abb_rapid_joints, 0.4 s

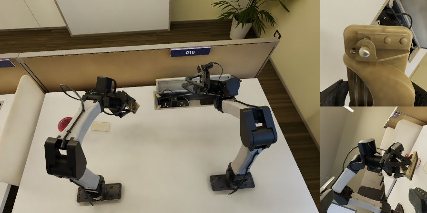R joints 4 102 57 77 -76 102, 376 -118 316, 14 98 13, 34 8 -94, 74. L joints -12 91 74 -43 30 -62, 359 146 190, 32 -58 -75, 54 -54 65, 52. Camera -153 32 969, 53 -3 -84, -8 -100 -1
T_ROB_R: MoveAbsJ [4.1,101.9,56.8,77.5,-75.6,102.3], vmax, fine, tool0;
T_ROB_R: g_MoveTo 74.0;
T_ROB_L: MoveAbsJ [-12.2,90.6,74.2,-43.0,30.2,-61.9], vmax, fine, tool0;
T_ROB_L: g_MoveTo 51.8;

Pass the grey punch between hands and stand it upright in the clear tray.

T_ROB_R: MoveAbsJ [4.1,101.9,56.8,77.5,-75.4,102.3], vmax, fine, tool0;
T_ROB_R: g_MoveTo 74.3;
T_ROB_L: MoveAbsJ [-8.4,95.3,72.7,-51.3,17.0,-69.5], vmax, fine, tool0;
T_ROB_L: g_MoveTo 10.6;
